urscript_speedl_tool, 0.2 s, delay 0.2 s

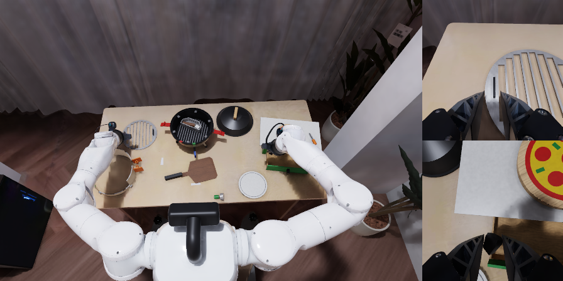R 285 1116 576, -12 95 30, 99 14 -3, 24. L -480 1167 703, -6 77 63, 100 0 10, 20. Camera 1224, -1 87 50, 100 1 0

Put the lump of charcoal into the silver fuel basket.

speedl(in_tool([0.145, -0.232, -0.015, 0.07, 0.28, -0.32]), a=5) # right
rq_move(193) # right
speedl(in_tool([0.000, 0.000, 0.000, 0.00, 0.00, 0.00]), a=5) # left
rq_move(195) # left
